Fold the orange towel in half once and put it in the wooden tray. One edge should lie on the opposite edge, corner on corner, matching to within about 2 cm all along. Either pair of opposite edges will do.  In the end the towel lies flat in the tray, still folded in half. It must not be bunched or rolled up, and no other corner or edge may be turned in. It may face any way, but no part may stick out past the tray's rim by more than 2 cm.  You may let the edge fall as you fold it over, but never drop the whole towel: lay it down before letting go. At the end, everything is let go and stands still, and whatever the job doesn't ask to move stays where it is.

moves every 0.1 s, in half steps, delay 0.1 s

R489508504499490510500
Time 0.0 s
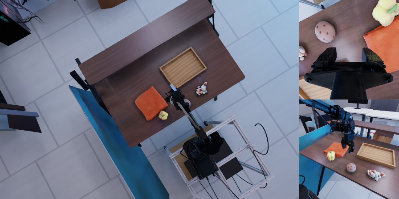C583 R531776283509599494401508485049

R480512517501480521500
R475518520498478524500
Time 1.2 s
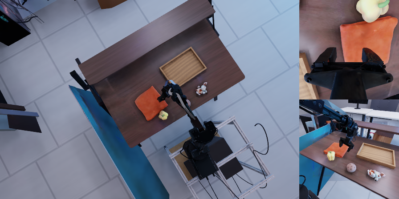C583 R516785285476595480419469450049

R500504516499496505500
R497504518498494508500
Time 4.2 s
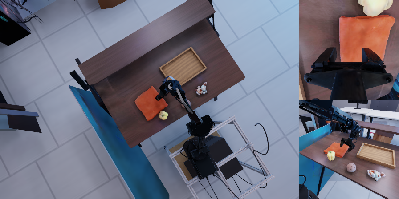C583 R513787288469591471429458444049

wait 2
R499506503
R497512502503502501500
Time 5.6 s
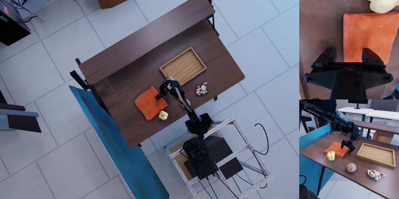C583 R512792289468591473429458444049

R501516497
R499518498
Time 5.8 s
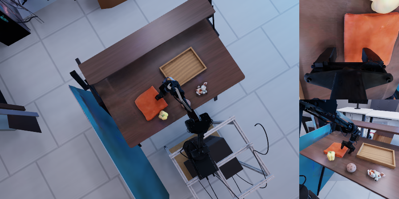C583 R512793289468591473429458444049

R498516497
R500518496
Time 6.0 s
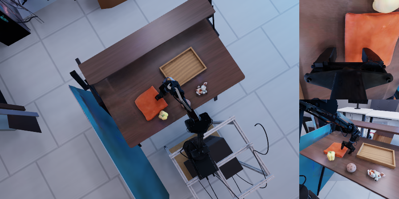C583 R512794289467591473429458444049

R501522497
R500500500
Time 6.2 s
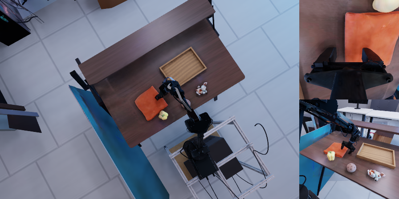C583 R512794289467591473429457444049

R500500500500500500500
R500504500
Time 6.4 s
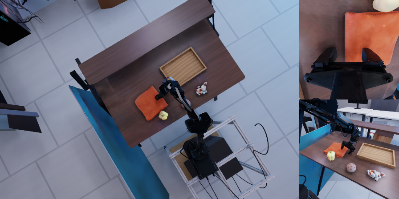C583 R512794290467590473429457444049

R499506498
R501510497500500500486
R502514499500500500486
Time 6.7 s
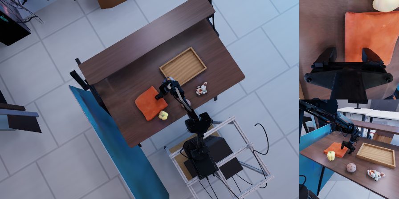C583 R512794290467590473429457444049

R502516499499500498476
R501516497499500498483
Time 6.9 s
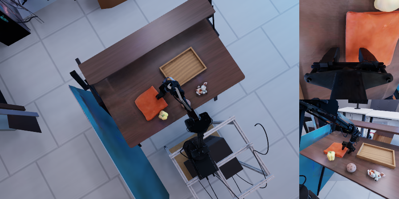C583 R512795290466590473429457444033

R501514497499500498471
R501512497499500498478
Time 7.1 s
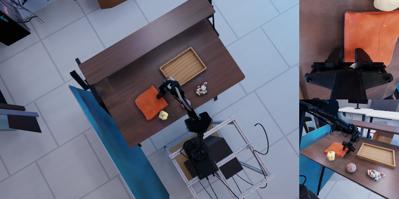C583 R512795290465590473429456444022

R501512497501500497487
R501510497501500497489
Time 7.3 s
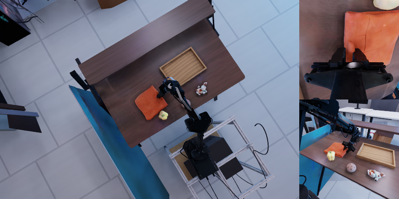C583 R512795290464590474429456445011

R500512496499500498490
R500512496499498498490
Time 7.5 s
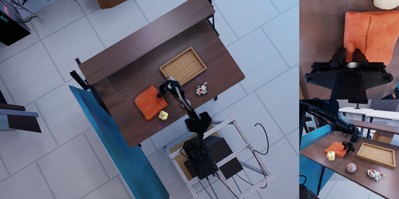C583 R512795290464590474429456445010

R502510496
R497494490
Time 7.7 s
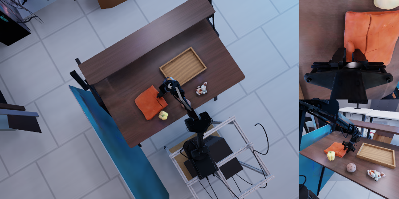C583 R512795290464590474429456445010

R494474490
R484454482
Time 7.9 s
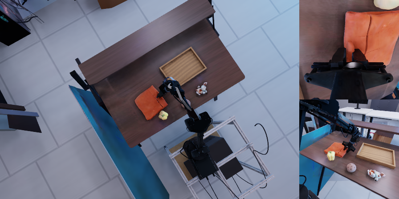C583 R512795290464590474429456445010

R476440475
R465422481
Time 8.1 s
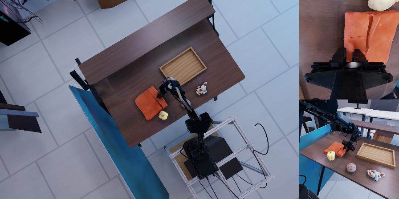C583 R511791289464589472428454448009

R457412484503494498491
R461402498503496498492
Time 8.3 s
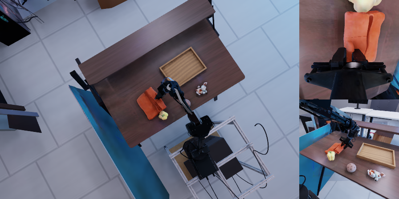C583 R509786286465589470427454449009

R471394506504496500492
R482394516506496499492
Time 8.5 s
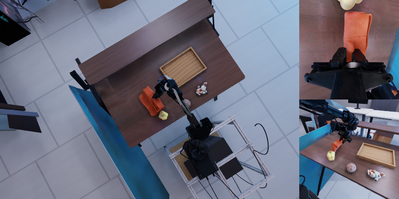C583 R505775287465589470428454449009

R489394521506498499492
R494434513506498499492
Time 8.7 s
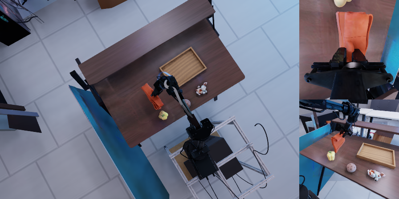C583 R504764289465589470428454448009

R496478505
hold
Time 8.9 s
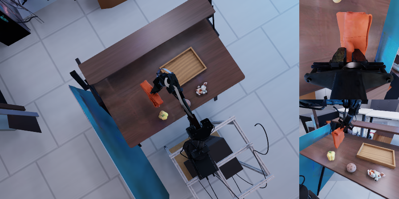C583 R503758290464589472429455446009

R500500496
R500500496
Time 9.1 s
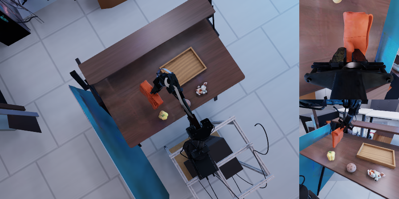C583 R503758290464589472429455446009

hold
hold
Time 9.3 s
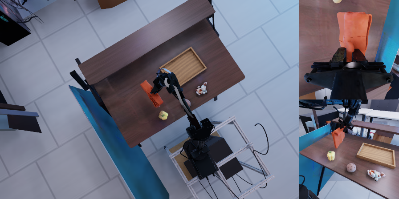C583 R503758290464589472429455446009

R500500496
R500500496
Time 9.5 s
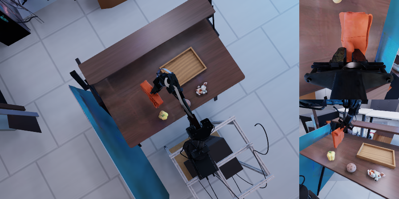C583 R503758290465589472429455446009

R498500497
hold
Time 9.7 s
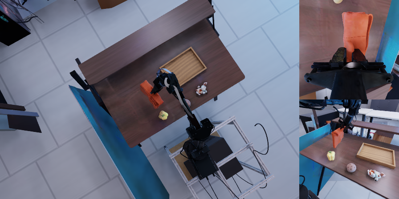C583 R503758290465590472429455446009

hold
hold
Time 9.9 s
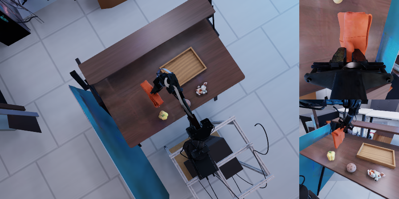C583 R503758290465590472428455446009

hold
R498500497
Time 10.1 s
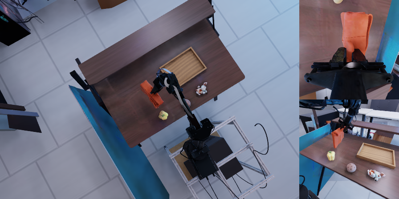C583 R503758290465590472428456446009

hold
hold
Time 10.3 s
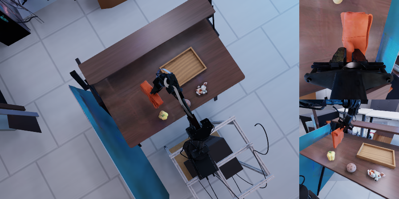C583 R503758290466590472429456446009

hold
hold
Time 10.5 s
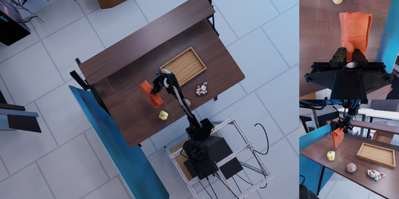C583 R503758290466590472428456446009

hold
hold
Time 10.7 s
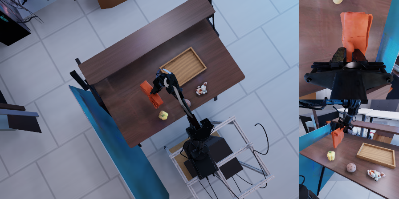C583 R503758290466590472428456446009

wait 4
R516496504500516500492
R534490510500532500492
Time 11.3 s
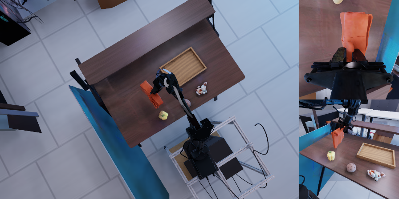C583 R503758290466590472428456446009

R544484515501538502492
R550482521503542501492
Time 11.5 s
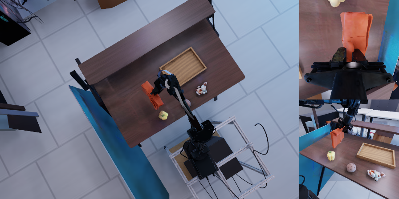C583 R505757289465590474423456454009

R555486521501544502492
R555488521502542503492
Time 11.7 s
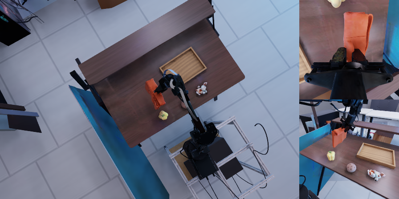C583 R510756291462590479417457466009

R555488521504542502492
R555488521503544501492
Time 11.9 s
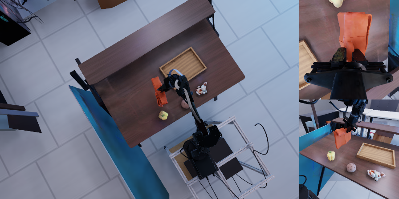C583 R513756292460590483413457474009

R556488520501544502492
R557490521501542502492
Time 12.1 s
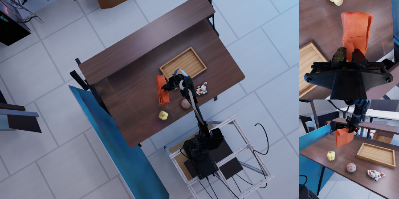C583 R518755293459590489411457487009

R559494520504542502492
R559494520505544501492
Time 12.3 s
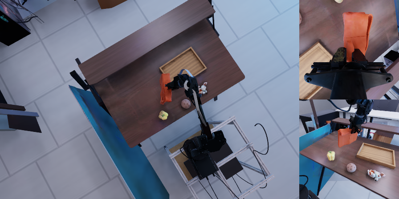C583 R524754295457590496410457502009

R561496519503544501492
R562496521503542501492
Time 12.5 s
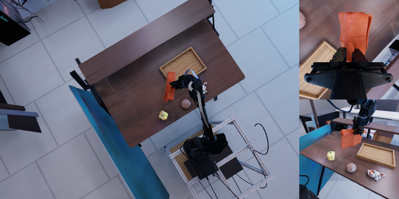C583 R528754297457590502411457515009

R566498521503542501492
R568500520503544501492
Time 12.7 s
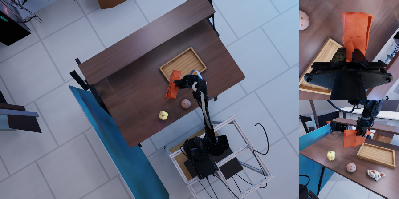C583 R534754298457590507414457527009

R569500521504544500492
R569500521503542498492
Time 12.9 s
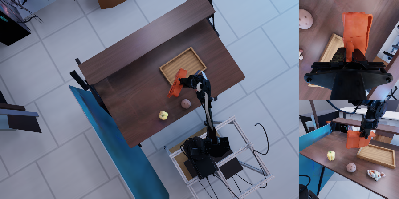C583 R539754300459590514419457539009

R570502519502542499492
R571502518503544501492
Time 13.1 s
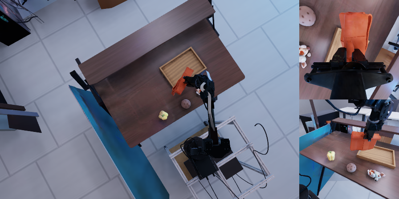C583 R545754302462591519424458550009

R572504519503544501492
R572504519502542499492
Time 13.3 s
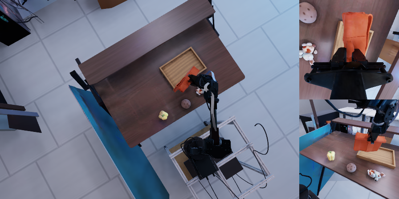C583 R551755303465590524433458561009

R562520518502538499492
R553536517502532499492
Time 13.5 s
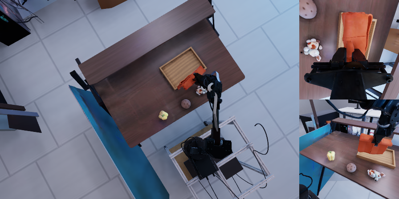C583 R556755305469590529441458569009

R526554519502518499492
R503566524502508499492
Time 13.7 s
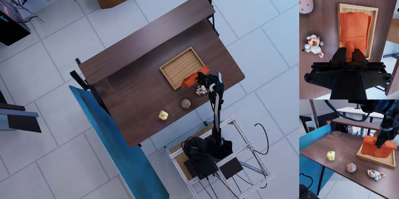C583 R560758307472590534447456573009

R496552516
R483538529
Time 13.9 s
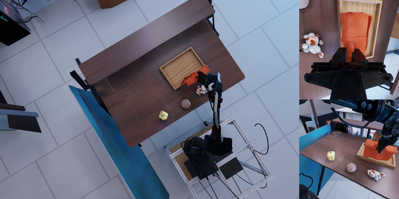C583 R561763309474590535450457575009

R470536546
R469534542
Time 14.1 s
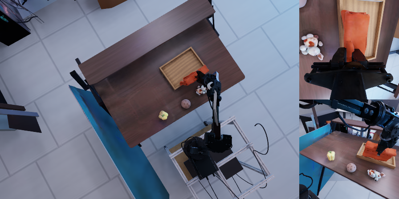C583 R560767311474590534450457576009

R469528545
R466524556
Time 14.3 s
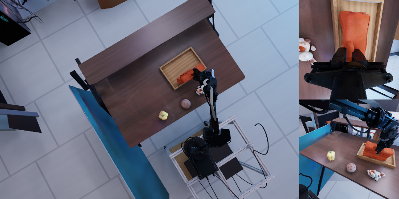C583 R556770315473591533450458576009

R471520548
R468524547
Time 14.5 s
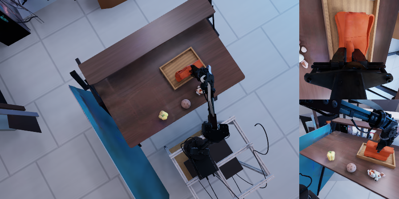C583 R553772320473591533450458576009

R464524557
R470520546
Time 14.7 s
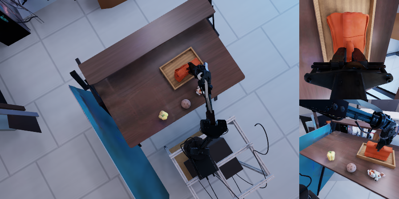C583 R551773325474590534451457576009

R468526543
R464528552
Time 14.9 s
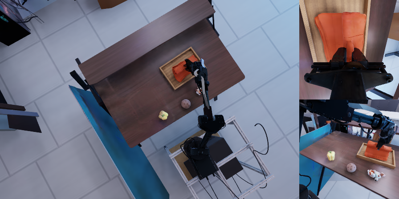C583 R547775329474590534450457575009

R465530551
R468532543
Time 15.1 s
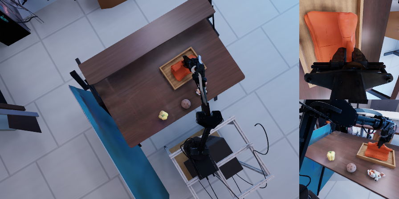C583 R544777335474590535451456575009

R483520522497498499492
R495508508496498498492
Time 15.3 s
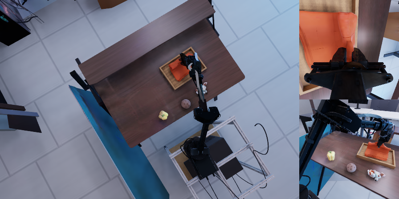C583 R542780338474590534450457575009

R515498482492500495492
R528494465491502494492
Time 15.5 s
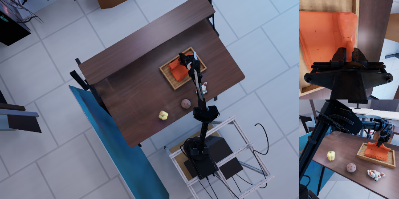C583 R541780338474591532449459576009

R537500449485500490492
R542498449484502489492
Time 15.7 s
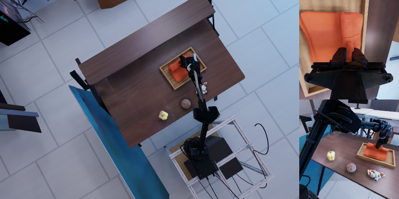C583 R543782333477594527447465577009

R529498471491502494492
R529508475491502494492
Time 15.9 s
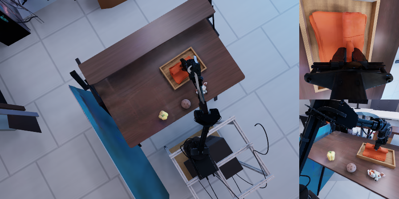C583 R544782329480596522445471578009

R531518474488502491492
R531516474489502493492
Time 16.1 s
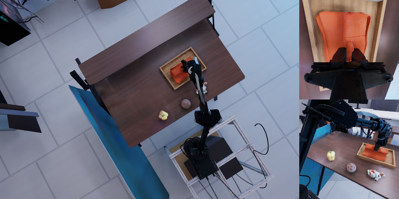C583 R546783327482597518444475579009

R525512483492504495492
R522510487495504496492
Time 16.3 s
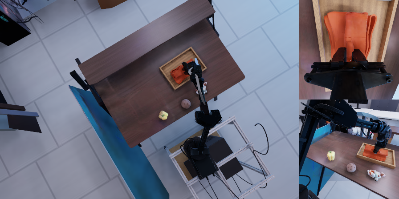C583 R548785324485598515443479580009

R521510488495504496492
R519510489495502496492
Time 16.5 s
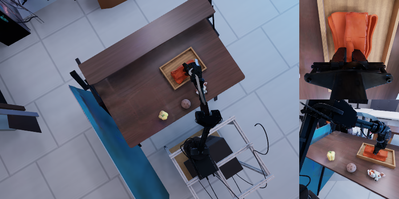C583 R549786323486598513443481580009

R518510491495502496492
R517512490495504496492
